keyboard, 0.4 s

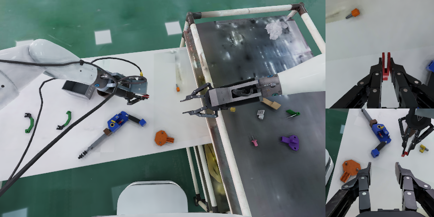R 112 554 194, -78 62 -2, -21 -23 95, 39. L -46 695 291, 53 84 13, -8 20 -98, 12. Camera 809, 5 95 32, 100 -5 0

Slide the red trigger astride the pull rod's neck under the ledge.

R> a19 w8 k21 e14 l3 L> d9 r22 s20 k20 q28 l16 x12
